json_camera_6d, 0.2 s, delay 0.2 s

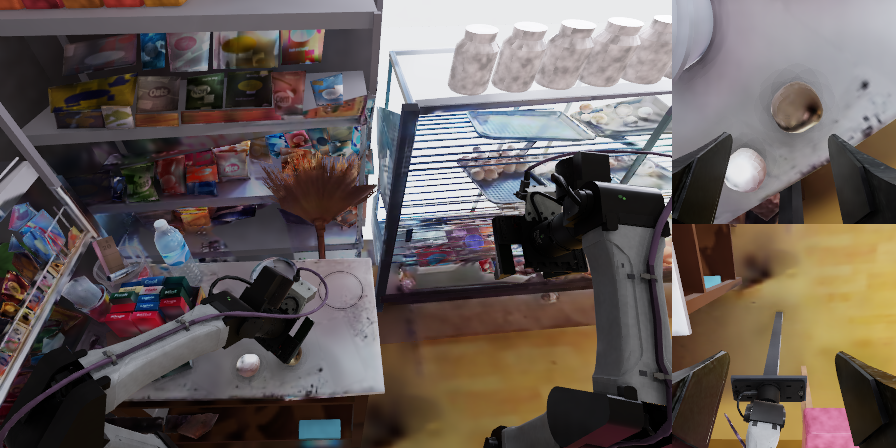R 347 89 636, 0 30 95, 100 -1 1, 87. L -124 266 783, 29 35 89, 77 46 -43, 79. Camera 825, -1 -70 -71
{"right": {"position": [0.347, 0.089, 0.636], "rotation": [-0.015, -0.953, 0.302, 1.000, -0.014, 0.006], "gripper": 0.087}, "left": {"position": [-0.124, 0.266, 0.783], "rotation": [0.562, -0.817, 0.132, 0.774, 0.463, -0.433], "gripper": 0.079}}

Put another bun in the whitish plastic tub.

{"right": {"position": [0.347, 0.088, 0.636], "rotation": [-0.015, -0.953, 0.302, 1.000, -0.013, 0.006], "gripper": 0.087}, "left": {"position": [-0.115, 0.276, 0.781], "rotation": [0.529, -0.841, 0.115, 0.785, 0.433, -0.442], "gripper": 0.080}}
